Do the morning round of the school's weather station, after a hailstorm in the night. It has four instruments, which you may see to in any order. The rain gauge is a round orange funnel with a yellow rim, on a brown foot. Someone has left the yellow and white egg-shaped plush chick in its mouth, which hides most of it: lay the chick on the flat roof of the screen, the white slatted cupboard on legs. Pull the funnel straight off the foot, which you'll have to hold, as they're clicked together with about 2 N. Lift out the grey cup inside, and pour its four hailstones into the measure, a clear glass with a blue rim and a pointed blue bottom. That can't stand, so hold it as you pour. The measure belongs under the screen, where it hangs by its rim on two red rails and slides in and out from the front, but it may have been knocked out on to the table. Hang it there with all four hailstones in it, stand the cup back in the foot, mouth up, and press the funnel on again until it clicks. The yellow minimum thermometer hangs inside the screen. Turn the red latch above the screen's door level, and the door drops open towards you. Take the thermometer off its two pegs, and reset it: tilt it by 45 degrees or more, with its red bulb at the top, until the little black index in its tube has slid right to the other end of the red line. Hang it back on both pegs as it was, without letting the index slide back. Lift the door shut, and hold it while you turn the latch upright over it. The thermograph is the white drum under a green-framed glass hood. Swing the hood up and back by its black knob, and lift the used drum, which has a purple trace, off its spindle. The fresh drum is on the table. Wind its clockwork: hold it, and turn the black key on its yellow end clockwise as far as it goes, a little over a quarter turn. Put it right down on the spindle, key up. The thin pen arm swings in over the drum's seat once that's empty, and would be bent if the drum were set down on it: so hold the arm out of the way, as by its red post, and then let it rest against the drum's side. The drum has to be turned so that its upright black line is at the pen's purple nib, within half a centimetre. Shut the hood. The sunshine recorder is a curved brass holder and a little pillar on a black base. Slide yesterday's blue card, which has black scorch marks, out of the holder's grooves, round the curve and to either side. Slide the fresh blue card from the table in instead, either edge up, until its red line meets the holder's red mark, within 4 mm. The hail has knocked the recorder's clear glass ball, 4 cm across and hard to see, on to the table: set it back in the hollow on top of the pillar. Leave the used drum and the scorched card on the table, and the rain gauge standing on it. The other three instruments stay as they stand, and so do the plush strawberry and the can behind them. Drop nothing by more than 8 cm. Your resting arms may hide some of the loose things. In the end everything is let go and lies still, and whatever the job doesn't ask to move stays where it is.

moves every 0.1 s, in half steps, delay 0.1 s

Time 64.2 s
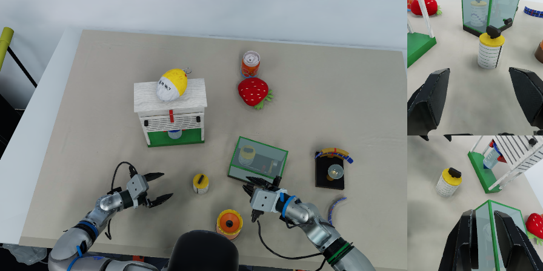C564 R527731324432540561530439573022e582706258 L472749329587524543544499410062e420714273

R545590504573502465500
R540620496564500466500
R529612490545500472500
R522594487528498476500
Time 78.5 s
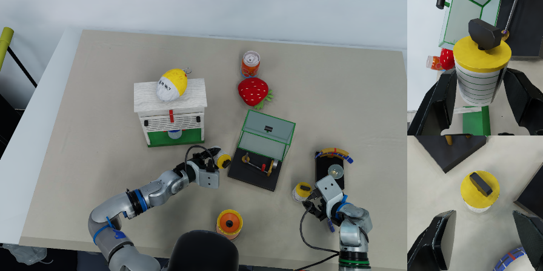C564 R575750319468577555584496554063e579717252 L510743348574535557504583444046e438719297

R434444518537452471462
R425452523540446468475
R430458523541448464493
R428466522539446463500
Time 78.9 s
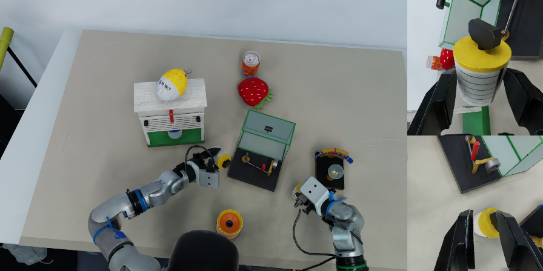C564 R564740322462570560563472572026e580715251 L510743348574535557504583444046e438719297

R426470521539446463500
R426474521539446465500
R426480519539446465500
R426484519539446465500
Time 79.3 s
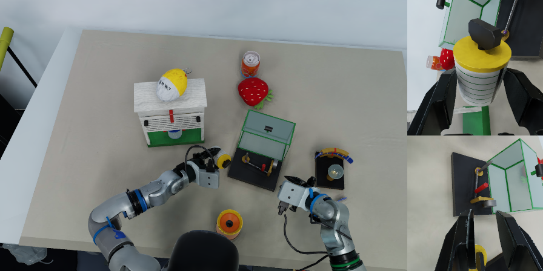C564 R551734326456564563530444577026e580715253 L510743348574535557504583444046e438719297

R427490518537446463500
R425496517537446465500
R425500517537446465500
R426506519536446467500
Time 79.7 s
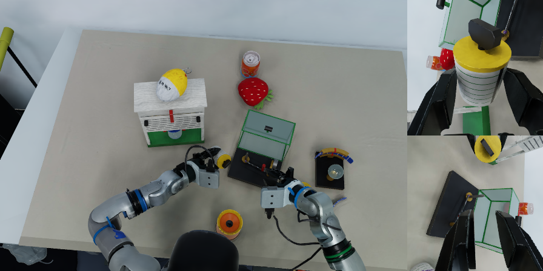C564 R538730330448558562493424565026e580715260 L510743348574535557504583444046e438719297

R426508519537448465500
R427516518534448466500
R430518516535448464500
R446520512528460472500
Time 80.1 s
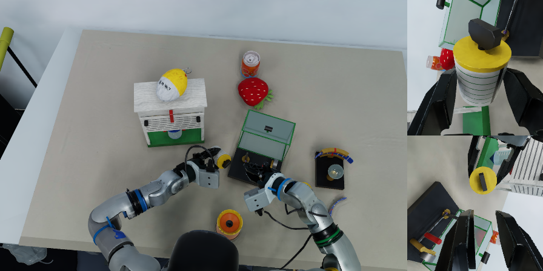C564 R525730333439555557460417538026e577717269 L510743348574535557504583444046e438719297

R460518509519470477500
R477512504509484488500
R488506504504492495500
R495504502
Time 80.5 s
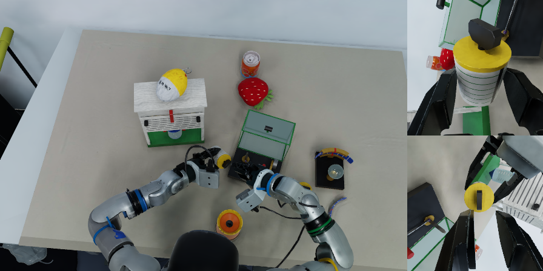C564 R519732335437557553445419522026e574717275 L510743348574535557504583444046e438719297

R495500502
R495500502
R495500502
R496498500
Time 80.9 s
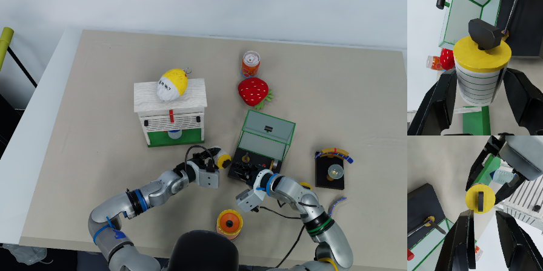C564 R519732335437557552445419521026e574717275 L510743348574535557504583444046e438719297

R497498501
hold
hold
hold
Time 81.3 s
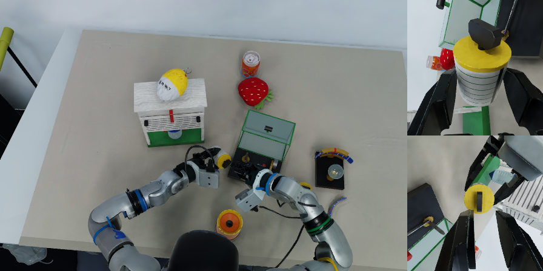C564 R519732335436557553445419521026e574717275 L510743348574535557504583444046e438719297

hold
R499504504
R495506507499500502500
R491514514499502504500
R489520517498502506500
R486524520
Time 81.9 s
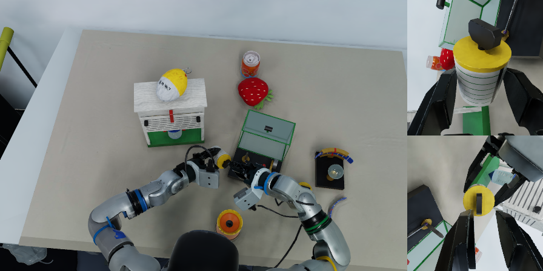C564 R517733336436556552447418521026e573718277 L510743348574535557504583444046e438719297

R484524520
R485518516
R489514511
R497508507499500497480
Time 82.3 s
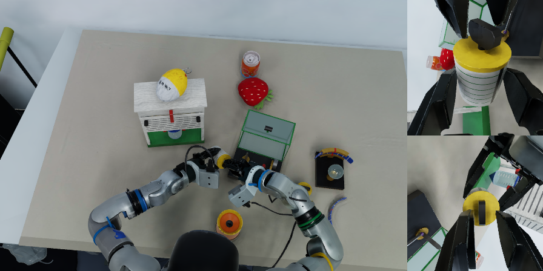C564 R514737339435555552448418522026e570720279 L510743348574535557504583444046e438719297

R499504502500500500480
R500500500500500500490
hold
hold
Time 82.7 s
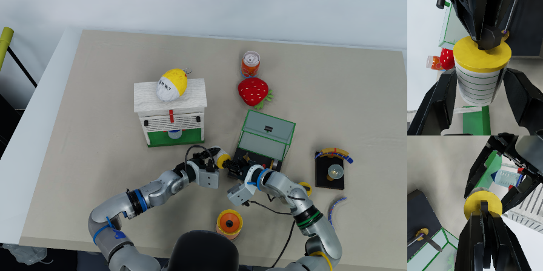C564 R514737340436556553447418522007e570721280 L510743348574535557504583444046e438719297

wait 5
R500500500495504507500
R500500500490510515500
R500498500479522533500
R499498502470530546500
